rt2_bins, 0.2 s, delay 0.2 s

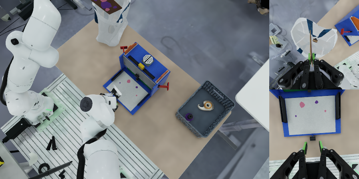R 349 15 64, 38 -1 -93, -2 -100 0, 44. L 723 445 344, 17 0 -99, -65 -75 -12, 6. Camera 255 -259 1183, 21 20 -96, 68 -73 0

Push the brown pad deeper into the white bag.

0 128 128 128 128 128 128 113 129 125 129 125 125 156 255
